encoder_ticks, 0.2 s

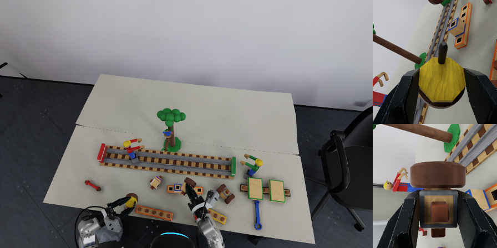R joints -10 -10 16 -40 93 16 -47, 288 -25 120, 84 48 -25, -9 -34 -94, 31. L joints 10 38 34 -4 -16 -45 -67, 207 202 116, 62 -76 -21, -59 -27 -76, 43. Camera 49 -21 1073, 49 3 -87, 9 -100 1
1940,1934,2228,1590,3111,2228,1515,31,2163,2481,2430,2001,1868,1533,1281,43

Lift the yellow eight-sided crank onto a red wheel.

1940,1934,2227,1590,3111,2228,1514,0,2114,2500,2411,2001,1893,1438,1251,0
